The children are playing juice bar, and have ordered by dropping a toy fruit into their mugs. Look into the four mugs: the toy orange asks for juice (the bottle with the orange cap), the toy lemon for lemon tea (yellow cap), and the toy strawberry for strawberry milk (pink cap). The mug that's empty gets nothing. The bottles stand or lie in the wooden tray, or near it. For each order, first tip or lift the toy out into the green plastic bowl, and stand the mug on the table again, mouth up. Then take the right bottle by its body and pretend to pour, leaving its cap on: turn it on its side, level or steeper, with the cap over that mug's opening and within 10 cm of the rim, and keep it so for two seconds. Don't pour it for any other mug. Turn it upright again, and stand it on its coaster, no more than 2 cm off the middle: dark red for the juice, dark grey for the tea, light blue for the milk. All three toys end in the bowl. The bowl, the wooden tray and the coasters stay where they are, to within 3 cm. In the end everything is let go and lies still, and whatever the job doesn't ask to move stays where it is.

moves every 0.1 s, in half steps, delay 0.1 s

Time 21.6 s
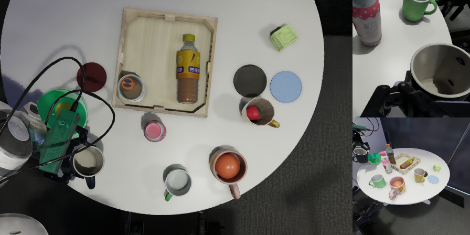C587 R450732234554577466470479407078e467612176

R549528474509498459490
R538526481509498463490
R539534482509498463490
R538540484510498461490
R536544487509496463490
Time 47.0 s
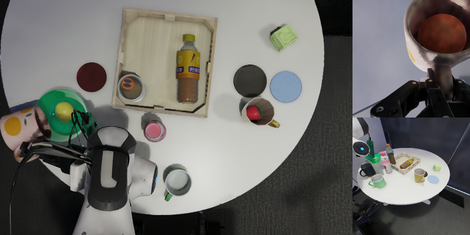C587 R406726246404521520510589455019e483607176

R502498527488510528490
R501498529488510528490
R496496526491508523490
R498496527491508523490
R498498527492508521490
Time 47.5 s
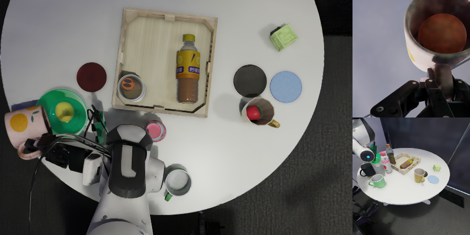C587 R408726248403510522497585448019e487611180

R497496524493508519490
R495498523496508518490
R495498520498506515490
R492498521498506511490
R490498520499506509490
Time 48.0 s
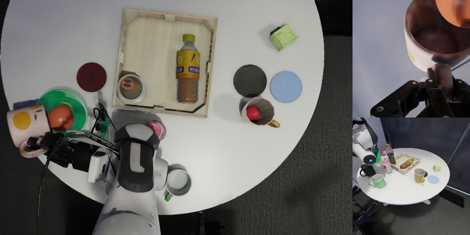C587 R410726249403504523491583445019e488614183

R490496517500506507490
R488496516500506507490
R490500513501504506490
R495502509
R499504506
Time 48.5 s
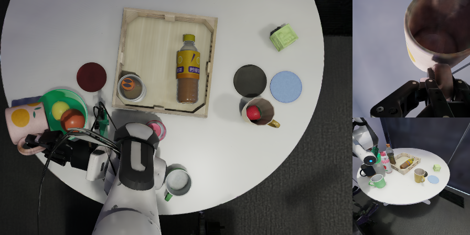C587 R408725251403502524488582444019e489615183

R501502503
hold
hold
hold
hold
